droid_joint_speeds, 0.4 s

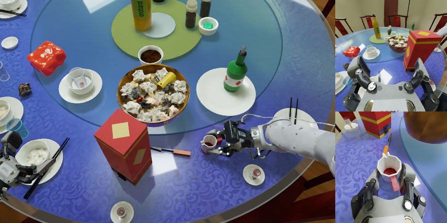R joints -160 63 99 -75 -14 -37 -58, 492 -134 41, 17 93 -31, 98 -18 0, 50. L joints -4 3 18 -98 12 -39 18, 478 353 272, 71 -70 0, -70 -71 0, 125. Camera 137 77 900, 51 -9 -85, -18 -98 0

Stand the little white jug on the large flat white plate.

[0.09, -0.01, -0.01, -0.06, 0.01, -0.03, 0.03, 0.93, 0.00, 0.00, 0.00, 0.00, 0.00, 0.00, 0.00, 0.00]
